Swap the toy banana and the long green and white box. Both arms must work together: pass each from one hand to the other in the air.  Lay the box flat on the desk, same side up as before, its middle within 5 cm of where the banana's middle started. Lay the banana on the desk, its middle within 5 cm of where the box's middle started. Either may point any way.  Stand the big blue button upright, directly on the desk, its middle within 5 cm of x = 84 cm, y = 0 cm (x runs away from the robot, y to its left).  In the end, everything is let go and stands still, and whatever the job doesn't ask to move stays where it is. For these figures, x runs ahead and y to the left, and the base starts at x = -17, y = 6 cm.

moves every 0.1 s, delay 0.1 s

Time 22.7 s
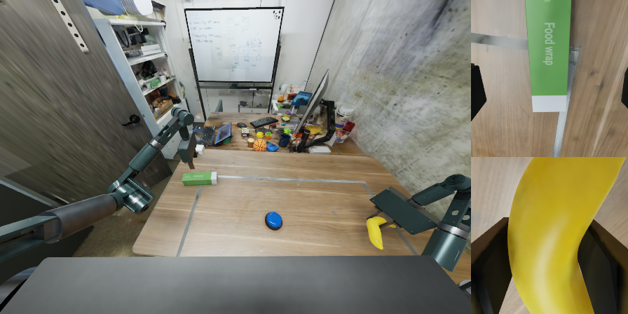C545 R649658307477597493539503408034e635636250 L438635376499600500494500600080e398601312 E500545

R460517537497511506490e481503522
R456516539496511506490e480502524
R452514540495511505490e479500526
R447511541495510505490e478499527
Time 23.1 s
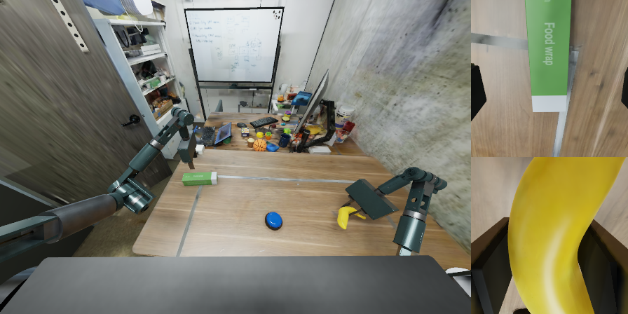C545 R629666325467594493518499402034e625637261 L438635376499600500494500600080e398601312 E500545

R442508541495510504490e477497527
R439506539494510503490e476496528
R437504538494510502490e476494528
R435501537494509500490e477492528
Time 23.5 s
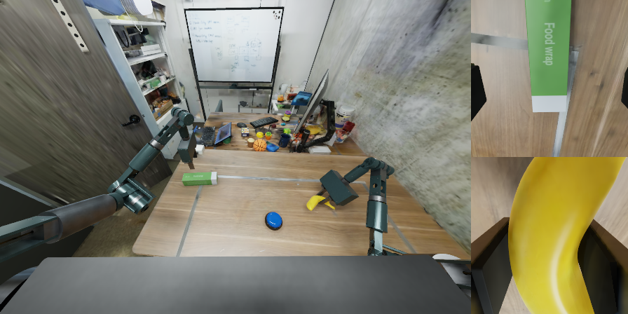C545 R603670342462592490501490401034e615635272 L438635376499600500494500600080e398601312 E500545

R434498533495508499490e477490528
R434495530496508498490e477489526
R435493527496508497490e477487526
R437492524497508496490e478485526
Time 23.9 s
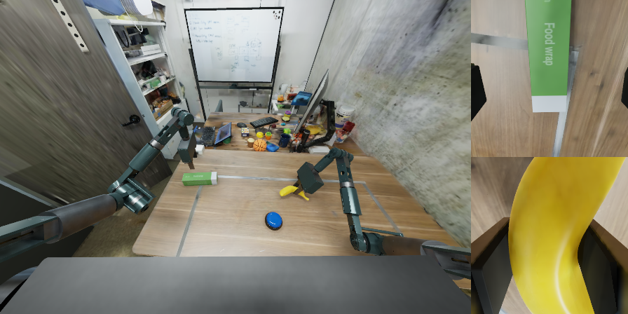C545 R574669355463592489486483403034e605631283 L438635376499600500494500600080e398601312 E500545

R439491521498507495490e479484524
R442490518499507494490e480483523
R446490515500507493490e481483521
R451491512501507493490e482483520
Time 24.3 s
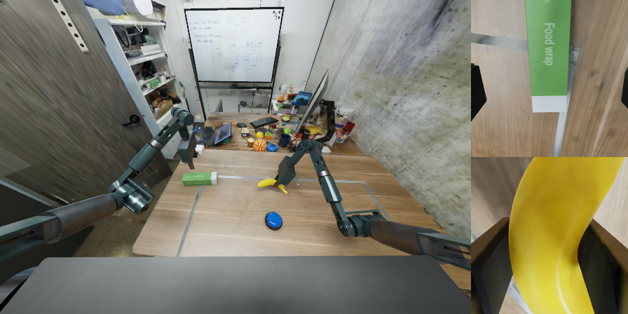C545 R549665363471595491472483406034e596624293 L438635376499600500494500600080e398601312 E500545

R456490511502507493490e483483518
R460491510502507494490e484483516
R465492508503507494490e486484514
R470492507504506494490e488485512
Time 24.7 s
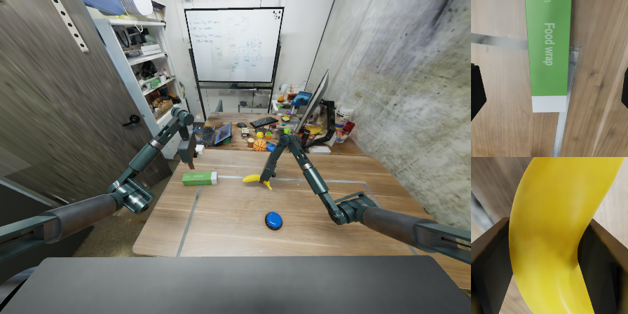C545 R533662367478598496460488409034e590618299 L438635376499600500494500600080e398601312 E500545

R474493506504505495490e489486511
R479494506504504496490e491488509
R484495505504504496490e492490507
R488496504503503497490e494492506
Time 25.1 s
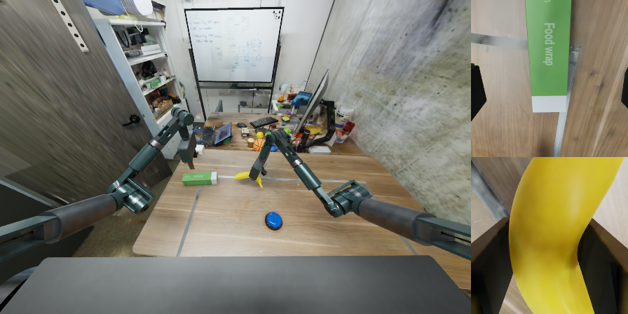C545 R523660369486599504452497412034e586612303 L438635376499600500494500600080e398601312 E500545

R491497503502502498490e496494504
R495499501e498496502
R498500500e499499501
hold
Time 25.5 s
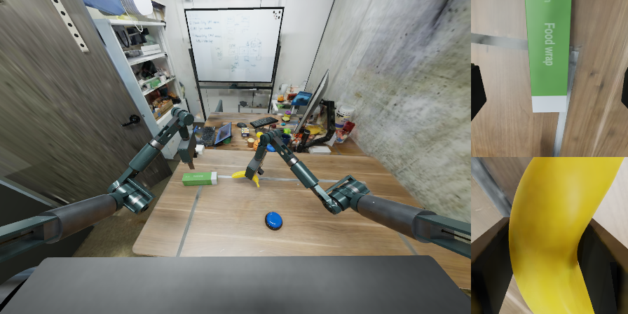C545 R520659370489599507449500414034e584610305 L438635376499600500494500600080e398601312 E500545

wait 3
L507502501501500498500e501502499
L527509502503498494500e503506497
L551517501505497489500e506510494
L569520497505496484500e508514492
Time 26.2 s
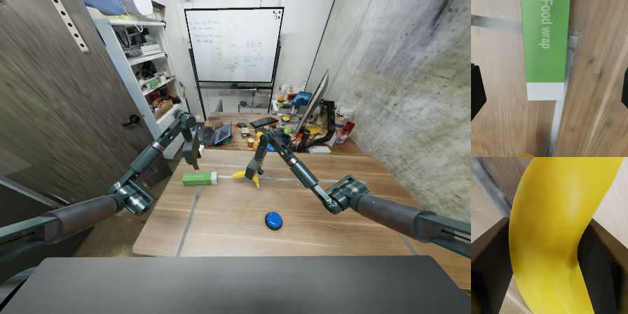C545 R520659370489599507449500414034e584610305 L447638377506600504491497600080e399602311 E500545

L580518491503495481500e510515491
L582514485501495480500e511515490
L574509481499495480500e509514490
L558504482498496484500e507511492
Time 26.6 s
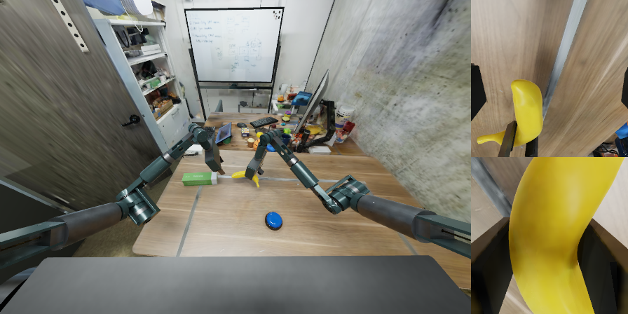C545 R520659370489599507449500414034e584610305 L482644373535593510482496598080e403608307 E500545

L534502488499498491500e505506495
L512501495e502502498
L502501499
hold
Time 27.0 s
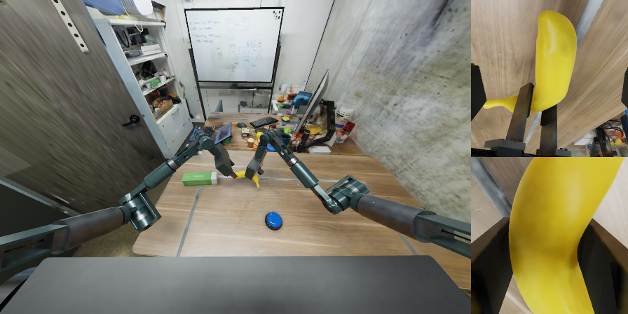C545 R520659370489599507449500414034e584610305 L495645369546588510479499598080e405611305 E500545

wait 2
R495490498
R491480497500498500490
R489479498
R490481499e484497499
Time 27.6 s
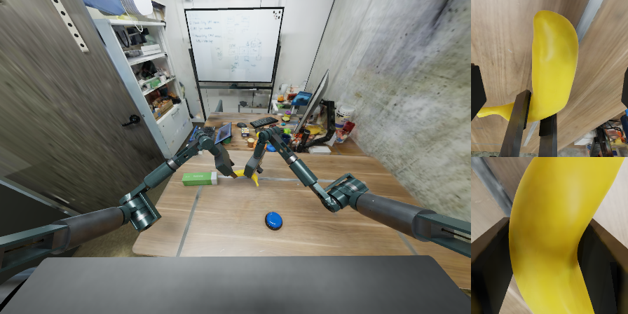C545 R518654369489599507450500413034e582608306 L495645369546588510479499598080e405611305 E500545

R490482498e482498498
R488481497
R493487499
R496492500
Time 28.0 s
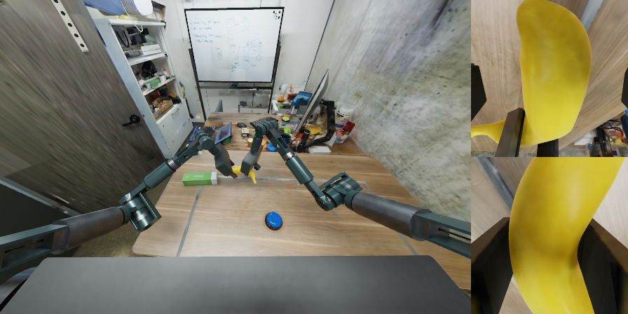C545 R514647368489599507451500413034e577606306 L495645369546588510479499598080e405611305 E500545

R498497500
Re495502497
Re495503497
hold
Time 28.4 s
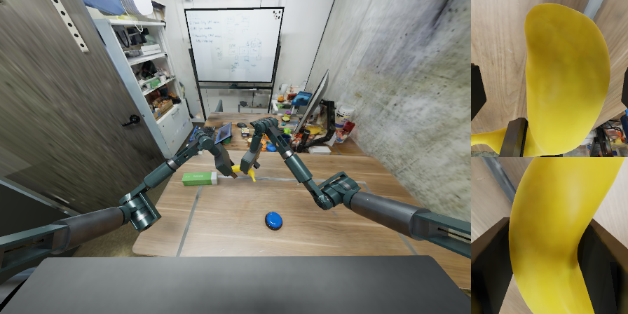C545 R513645369489599507451501413034e575605306 L495645369546588510479499598080e405611305 E500545

hold
hold
L500500500500500500460
L499500500500500500460
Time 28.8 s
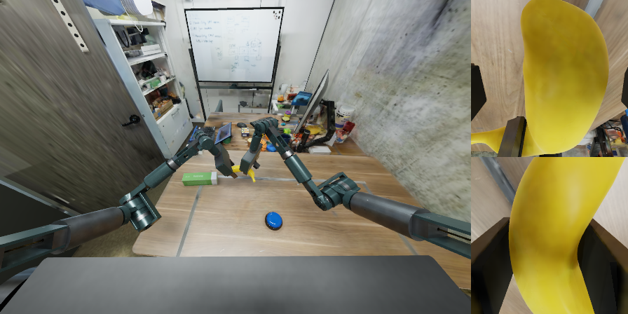C545 R513645369488599507451500413034e575606306 L495645369546588510479499598069e405611305 E500545

L500500500500500500460
L500500500500500500460
L500499499500500500467
L500500500500500500468
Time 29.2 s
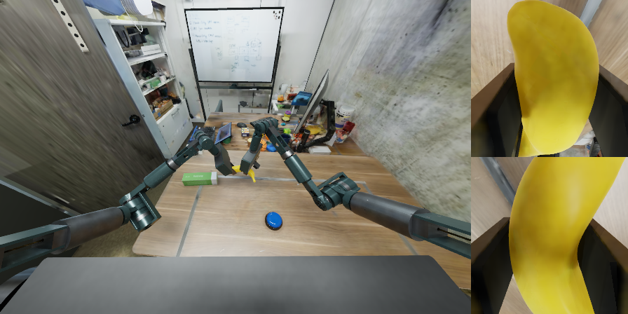C545 R513645368488599507452500412034e575606306 L495645369546588511479499598032e405611305 E500545

L500500500499499500468
L500500500499500500468
hold
hold
hold
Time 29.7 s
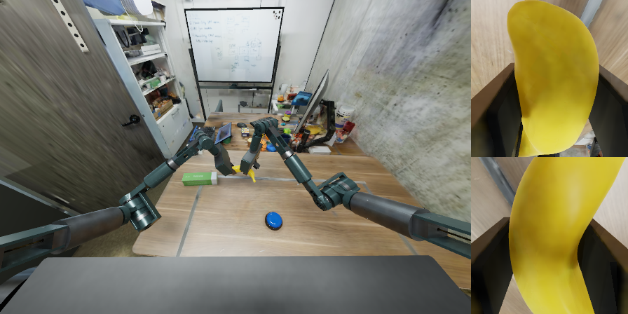C545 R513645368489599507452500413034e575606306 L495645369546588510479499598032e405611305 E500545

hold
R500500500500500500532
R500500500500500500532
R500500500501499500520
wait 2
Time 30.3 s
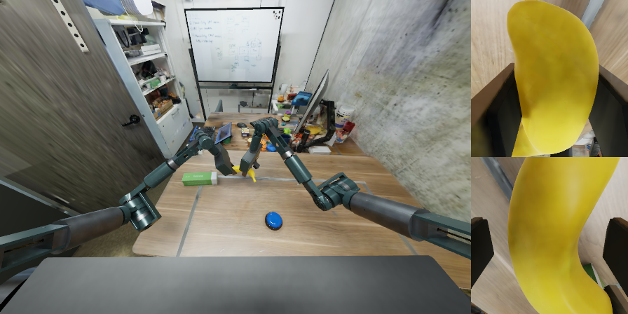C545 R512644369488599507451501413065e575605306 L495645369546588510479500598032e405611305 E500545

hold
R501490499
R502480498
R503472499500500500515
R504467499500500500515
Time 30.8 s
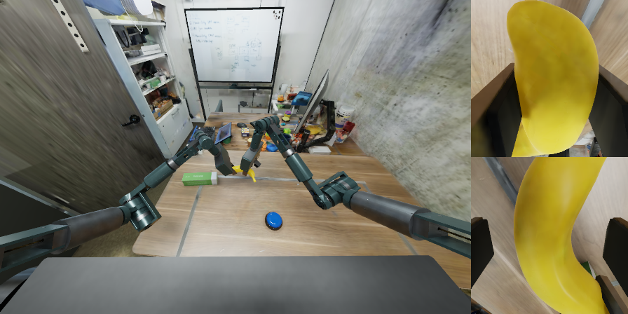C545 R514639368489599507451501413071e574604307 L495645369546588510479500598032e405611305 E500545

R504465499
R503466499e491489505
R502481500e492495501
R499495500
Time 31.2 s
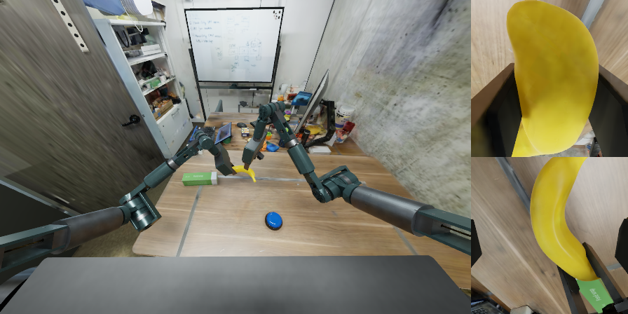C545 R515626367489599507451500413080e573599309 L495645369546588510479500598032e405611305 E500545

hold
hold
L491504499e494506496
L466515497497499498490e479518485
L435529493495499495490e460531471
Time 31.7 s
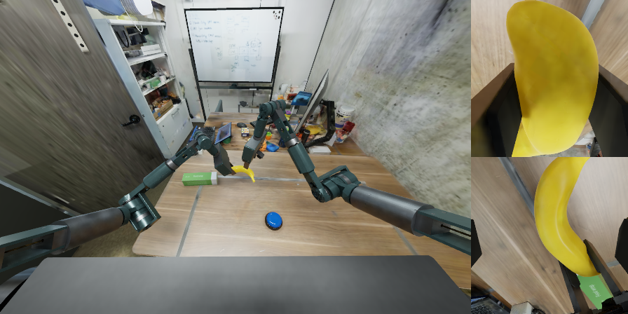C545 R515625367488599507451501413080e572599310 L489647368548588508479502598032e399615300 E500545

L407538487495498495490e445537456
L387540479497498497490e438535444
L378535470500498499490e436528436
L380526463502499502490e439517434
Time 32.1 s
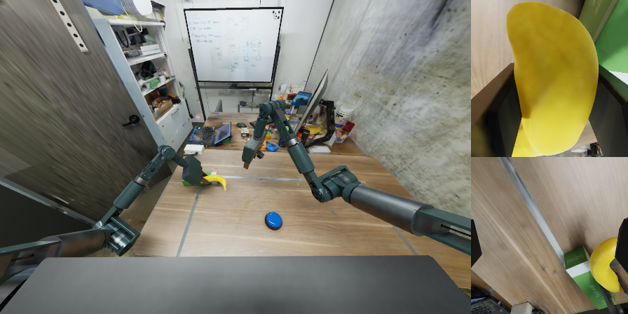C545 R515625367488599507451501413080e572599310 L443662359552585506478506597032e378627281 E500545

L394515462504501505490e448507441
L420506468504502506490e461500454
L453502479502501504490e477497473
L483501492e491499490
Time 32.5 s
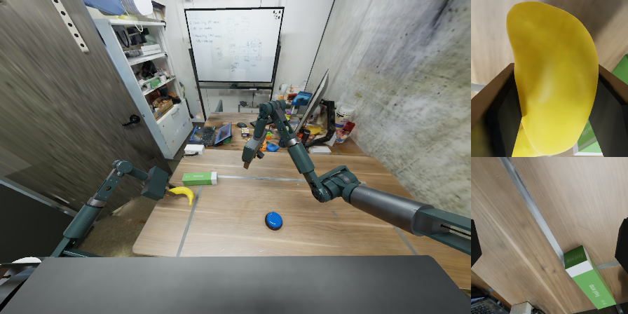C545 R515625367488599507451501413080e572599310 L408666345546588509480500598032e360630261 E500545

L497501499
hold
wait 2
R503504499500499500500e503504499
R512514494501494500500e513514495
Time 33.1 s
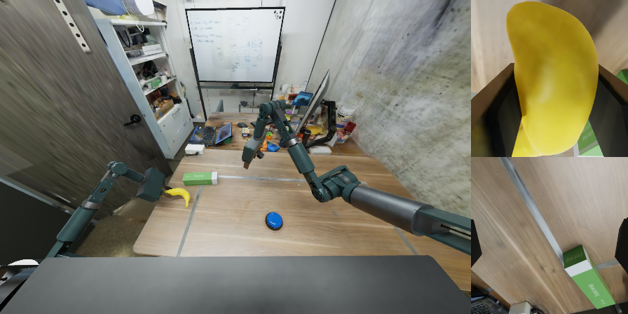C545 R515625367488599507452501413080e574601308 L407666345546588509480500598032e359629259 E500545

R521526487501487500500e525527489
R532539478501482500500e537537482
R538546467501478499500e547543474
R541550454501474498500e552543466
